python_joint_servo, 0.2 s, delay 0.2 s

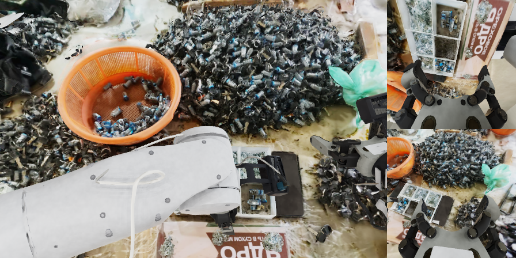R joints -69 -50 84 -136 -55 25 79, 456 -240 232, 81 14 -56, 15 -99 -2, 121. L joints -18 -68 15 -99 -3 -16 -63, 365 -6 136, 0 -21 -98, -100 1 0, 119. Camera 275 71 717, 41 -5 -91, -12 -99 0
right.servo_j([-1.204, -0.870, 1.471, -2.371, -0.965, 0.441, 1.375])
right.gripper.move(0.121)
left.servo_j([-0.323, -1.187, 0.257, -1.722, -0.050, -0.279, -1.105])
left.gripper.move(0.119)

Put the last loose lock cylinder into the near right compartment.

finish()
